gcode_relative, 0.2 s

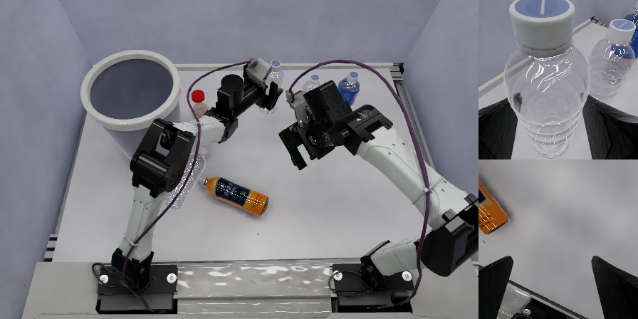R 275 -133 215, 44 26 -86, 57 -82 4, 86. L 534 -64 178, 70 -72 -2, -72 -70 -3, 64. Camera -168 46 964, 49 -1 -87, -1 -100 0

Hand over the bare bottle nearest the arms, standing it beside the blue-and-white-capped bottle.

T1 G91 G1 X-0.7 Y-1.6 Z-0.7 A-0.5 B0.6 C0.2 S86.1
T2 G91 G1 X0.0 Y0.5 Z-2.6 A-0.1 B0.0 C0.1 S47.5
